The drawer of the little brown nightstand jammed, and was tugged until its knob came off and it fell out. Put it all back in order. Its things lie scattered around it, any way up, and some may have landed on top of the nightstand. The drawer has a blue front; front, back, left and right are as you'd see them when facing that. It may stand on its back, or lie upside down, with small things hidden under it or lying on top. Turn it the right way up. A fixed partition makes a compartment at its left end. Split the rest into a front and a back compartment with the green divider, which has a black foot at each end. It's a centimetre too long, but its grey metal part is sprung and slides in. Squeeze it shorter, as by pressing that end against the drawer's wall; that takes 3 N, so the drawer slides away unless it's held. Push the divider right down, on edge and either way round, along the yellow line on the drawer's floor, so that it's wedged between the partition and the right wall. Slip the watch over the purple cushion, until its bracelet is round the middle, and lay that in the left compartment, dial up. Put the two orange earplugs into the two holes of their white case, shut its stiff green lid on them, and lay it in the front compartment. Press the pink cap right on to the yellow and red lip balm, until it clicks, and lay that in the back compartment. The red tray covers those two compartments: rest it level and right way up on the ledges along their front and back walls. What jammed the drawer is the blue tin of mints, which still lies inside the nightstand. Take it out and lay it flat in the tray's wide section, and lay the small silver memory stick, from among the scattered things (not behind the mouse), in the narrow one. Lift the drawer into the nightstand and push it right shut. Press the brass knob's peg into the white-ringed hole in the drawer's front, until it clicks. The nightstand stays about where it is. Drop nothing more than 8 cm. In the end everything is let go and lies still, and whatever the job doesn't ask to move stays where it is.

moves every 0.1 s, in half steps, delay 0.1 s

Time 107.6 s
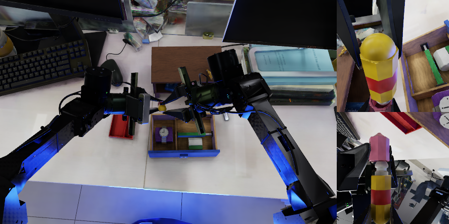C568 R498644311414550499529548417020 L498657319592537511490550414019

L501484486
L501482488
R500504502 L503482486
R502506502 L504478483
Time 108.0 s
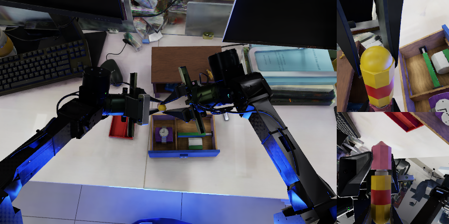C568 R498643311413550499529548417020 L498655317592538512491549414019

R502506502 L503484488
R502508502 L503490490
R502508504 L505492491
R502508504 L505492491
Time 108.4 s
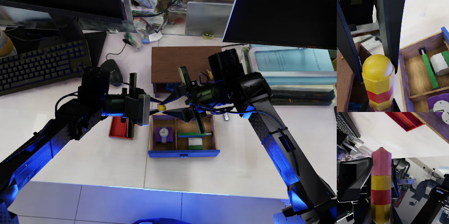C568 R497643311413550499529548417020 L498654317591539513491549413019

R502506502 L505490491
R500504502 L505490491
R500504502 L505490493
R502504502 L505490493
R502504502 L505492493
R500502502 L502498498500502498490
R500500500500500500490 L498506502500500500490
L498504502500500500518
L498504502500500500518
L498506504500500500514
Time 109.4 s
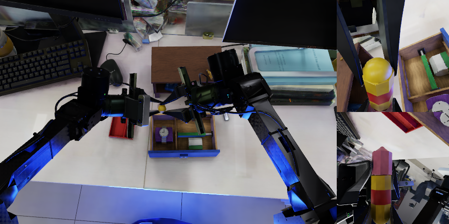C568 R498645312416554501529547417020 L499651315593536509489550414034

R491482491499494508490 L490522517499492508500
R491482491499494510490 L486526519499488510500
R495486494499496508490 L488526517499490510500
R496490496 L491522511499494506500
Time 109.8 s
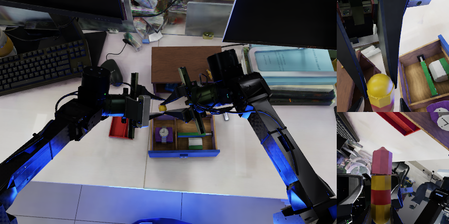C568 R498644311414551498529547417020 L499653316592538511490550414036

R498494498 L494514505
R498496500 L498506502
L478508504498496502500
L458512506496492502500
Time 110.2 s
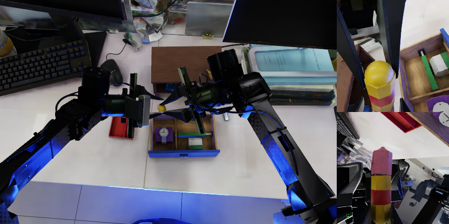C568 R497644311414550498529547417020 L497654317591539512491549413036

R510506501522490494490 L448520501482466504500
R518514502541480488490 L451522495470444503500
R532526503566462478490 L458522498466430503500
R542532502583450470490 L460524502464424503500
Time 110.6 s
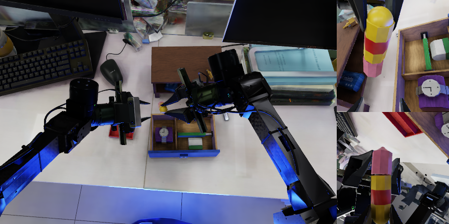C568 R500645311416555499541563434020 L487661316582547532516535407036

R548538501591440467490 L462526500462422502494
R548538501589434465490 L460526500462420502494
R548536501587428464490 L458526500462420504494
R548542501583424462490 L455530496460420504500
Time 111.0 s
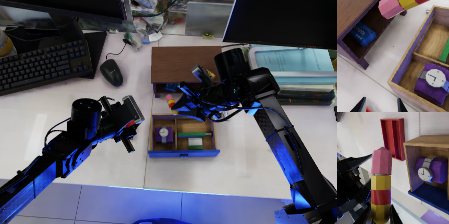C568 R508649312427568503568573497020 L480666315559561554558515420030

R550550501577420462490 L453536492460420504500
R550552501573416463490 L453536490460420504500
R550556501569412461490 L453532490462420504495
R548560499565408462490 L453534488462420506495
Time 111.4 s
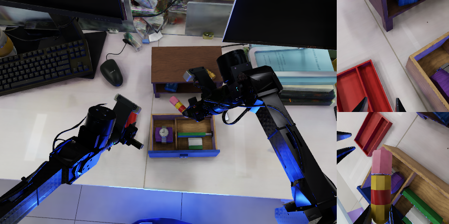C568 R516657312441580505565544562020 L472673313528577557589502454026

R550560499559404462490 L459530488468434505500
R550556499552402461490 L469522491476450504500
R542542498539420468490 L482510496488472501500
R534532495528440475490 L492502499496488500500
